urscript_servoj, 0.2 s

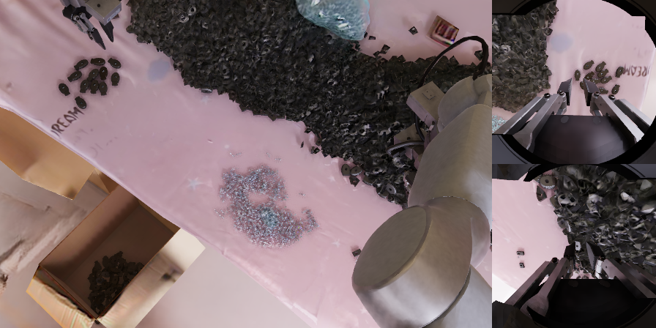R joints 26 85 -126 27 78 -26 -60, 668 -201 34, 1 0 -100, 91 -41 1, 22. L joints -21 -45 73 -39 -20 -14 75, 585 456 76, 0 -19 -98, -100 3 0, 23. Camera 189 -161 953, 35 24 -91, 57 -82 0
servoj([0.4593, 1.4843, -2.1953, 0.4634, 1.3594, -0.4623, -1.0439]) # right
rq_move(198) # right
servoj([-0.3688, -0.7874, 1.2779, -0.6806, -0.3547, -0.2417, 1.3113]) # left
rq_move(195) # left

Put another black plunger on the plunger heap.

servoj([0.4605, 1.4845, -2.1952, 0.4670, 1.3591, -0.4645, -1.0440]) # right
rq_move(199) # right
